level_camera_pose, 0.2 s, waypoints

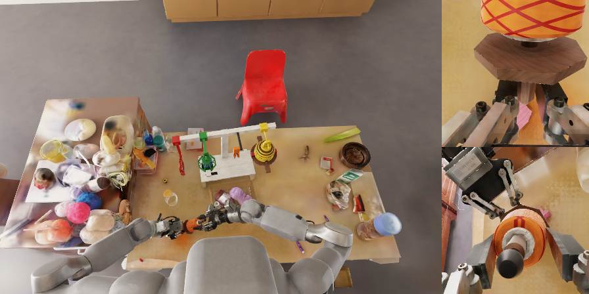R -132 1306 255, -87 49 -9, 11 37 92, 52. L -184 1382 245, 57 80 17, 22 5 -97, 16. Camera 1451, -1 89 46, 100 1 0
R467827314413549491511537592052 L454845311557580517522505403016

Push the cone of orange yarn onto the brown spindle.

R466828313413549491511537592011 L454845311558580517522505403000
